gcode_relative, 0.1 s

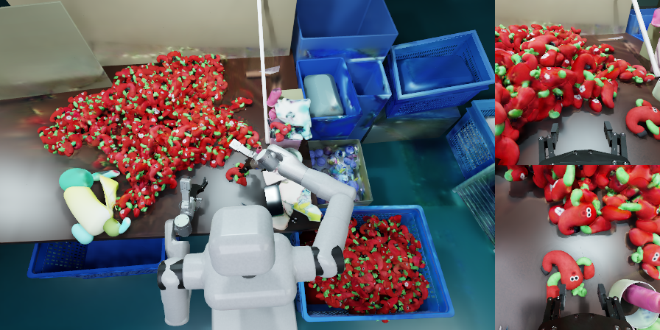R 521 -14 102, 39 39 -83, 79 -61 8, 48. L 457 217 120, 94 -15 -30, -15 -99 2, 70. Camera -116 -7 1332, 46 -2 -89, -8 -100 -2

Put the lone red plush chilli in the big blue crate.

T1 G91 G1 X-0.5 Y4.9 Z-2.8 A-0.5 B0.3 C4.1 S49.9
